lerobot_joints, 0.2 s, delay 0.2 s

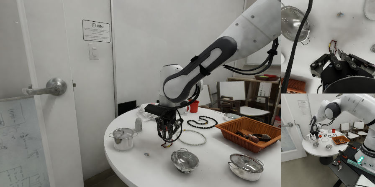R joints 21 65 -19 -75 25 135 89, 716 85 32, -2 1 -100, 100 -8 -2, 21. Camera 430 639 403, 61 -75 -25, -78 -63 1
{"j1.pos": 21.0, "j2.pos": 64.7, "j3.pos": -18.9, "j4.pos": -75.0, "j5.pos": 24.8, "j6.pos": 135.2, "j7.pos": 89.5, "grip.pos": 25}

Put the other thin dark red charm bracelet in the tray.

{"j1.pos": 20.8, "j2.pos": 66.8, "j3.pos": -18.7, "j4.pos": -73.5, "j5.pos": 25.1, "j6.pos": 136.9, "j7.pos": 89.7, "grip.pos": 26}
